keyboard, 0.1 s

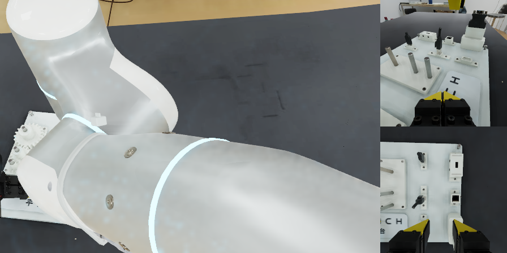R -149 642 328, 1 100 0, 99 0 -11, 30. L -309 735 311, 72 66 22, 29 0 -96, 0. Camera 762, 0 85 53, 100 0 0

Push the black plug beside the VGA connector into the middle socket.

R> a11 f6 w8 L> r1
